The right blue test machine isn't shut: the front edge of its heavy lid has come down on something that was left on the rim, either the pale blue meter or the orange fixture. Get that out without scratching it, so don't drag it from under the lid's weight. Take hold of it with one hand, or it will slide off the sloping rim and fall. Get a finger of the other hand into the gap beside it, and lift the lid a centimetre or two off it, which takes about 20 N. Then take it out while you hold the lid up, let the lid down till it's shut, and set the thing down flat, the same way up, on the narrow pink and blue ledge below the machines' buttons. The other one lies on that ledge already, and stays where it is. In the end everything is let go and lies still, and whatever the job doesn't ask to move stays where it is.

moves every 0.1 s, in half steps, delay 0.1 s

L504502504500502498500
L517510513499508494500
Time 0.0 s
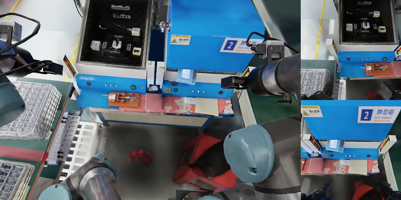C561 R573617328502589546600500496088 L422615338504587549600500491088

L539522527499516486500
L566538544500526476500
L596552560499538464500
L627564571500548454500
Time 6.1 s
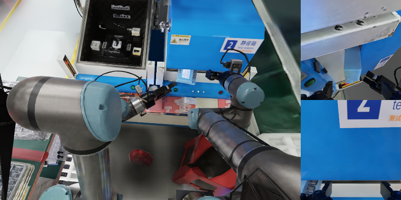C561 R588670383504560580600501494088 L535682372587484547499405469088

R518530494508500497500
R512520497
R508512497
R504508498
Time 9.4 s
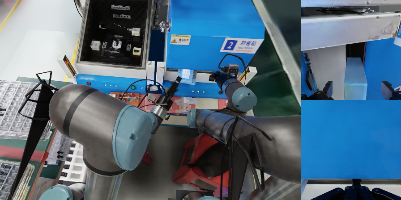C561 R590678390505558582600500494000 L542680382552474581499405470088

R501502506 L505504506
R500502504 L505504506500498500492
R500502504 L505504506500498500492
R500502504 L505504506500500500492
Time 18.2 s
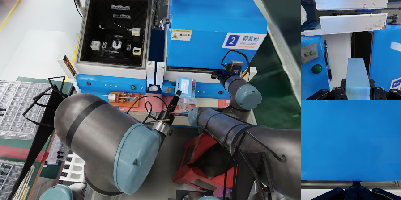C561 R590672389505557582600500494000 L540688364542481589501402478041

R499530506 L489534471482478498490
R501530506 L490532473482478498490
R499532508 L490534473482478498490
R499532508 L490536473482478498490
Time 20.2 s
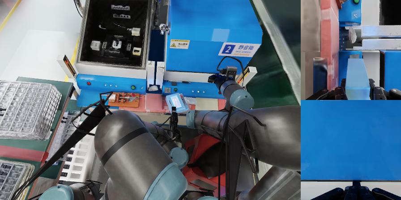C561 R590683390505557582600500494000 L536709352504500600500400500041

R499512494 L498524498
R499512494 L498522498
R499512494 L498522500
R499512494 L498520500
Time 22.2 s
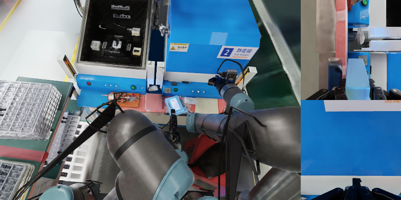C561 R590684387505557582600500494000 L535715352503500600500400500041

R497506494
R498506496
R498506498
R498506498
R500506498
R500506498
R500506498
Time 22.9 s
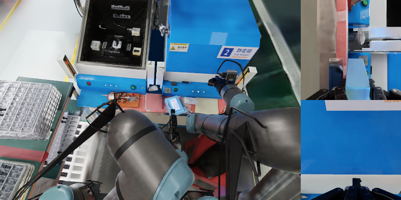C561 R590684386505557582600500494000 L535715352503500600500400500041

hold
hold
hold
L500500500500500500515
L500500500500500500515
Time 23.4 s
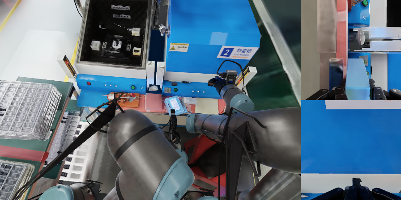C561 R590684386505558582600500494000 L535715352503500600500400500041

L500500500500500500515
L500500500500500500515
L500500500500500500515
hold
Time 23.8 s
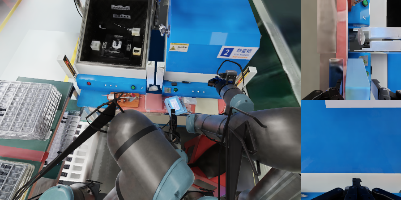C561 R590684386505558582600500494000 L535715352503500600500400500056

hold
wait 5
R500494498500500500514 L499500494500502500500
R499488494500500500506 L501500488500506500500
R499478488500500500530 L500498476500512500510
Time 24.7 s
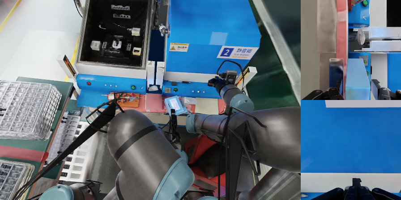C561 R590684386505558582600500494000 L535715352503500600500400500056

R499468484500500500530 L501496466500518500510
R498466482500500500519 L503494462500520500510
R498462480500500500540 L503488462500524500518
R498460478500500500535 L501482464500526500511
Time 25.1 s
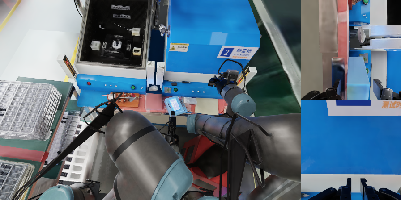C561 R590681384505558582600500494030 L535715348510500599501400500066

R498458476500500500524 L501474464500528498508
R498458478500500500540 L501466470500530498517
R498460478500500500536 L502458476500530498512
R498464480500500500526 L502454480500530498509
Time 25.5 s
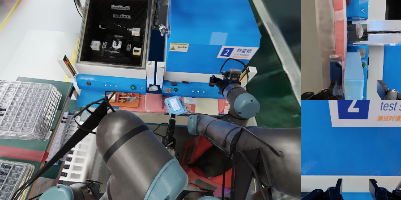C561 R590676382505558582600500494054 L535713344522501598501400501074

R498468482500500500524 L503454484502528500509
R499470484500500500521 L503452486502528500508
R499472484500500500511 L503452486502528500505
R499478488500500500509 L503460490500522500505
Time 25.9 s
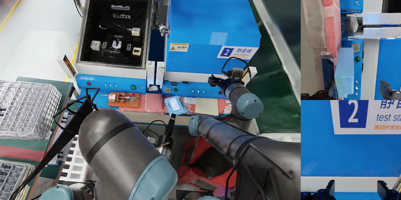C561 R590672380505558582600500494079 L536707342534500594501400500083

R499484490500500500509 L501470492500516498505
R499490494 L502480496500508500500
R500494496 L500488498
L500492498
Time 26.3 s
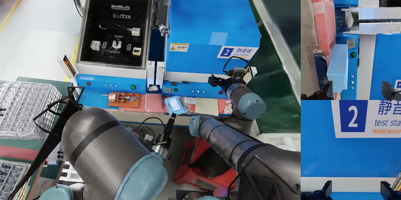C561 R589670379505557582600500494088 L536704341539501592501400500088

L500494500
L500496500
hold
hold
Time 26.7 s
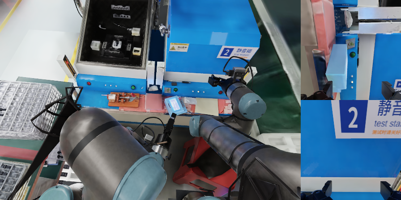C561 R589670378505558582600500494088 L536704341539501592501400500088

hold
hold
hold
hold
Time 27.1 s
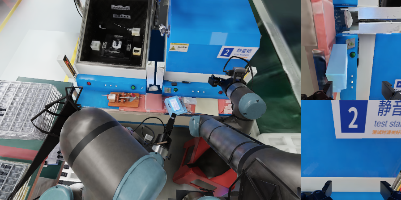C561 R589670378505558582600500494088 L536704341539501592501400500088

hold
hold
hold
hold
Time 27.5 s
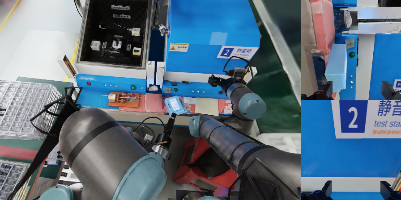C561 R589670378505558582600500494088 L536704341539500592500400500088

hold
hold
hold
hold
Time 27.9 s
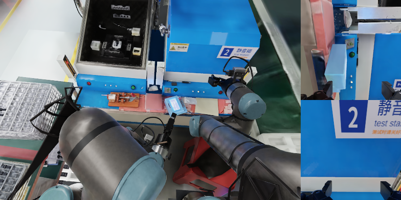C561 R589670378505558582600500494088 L536704341539500592500400500088

done
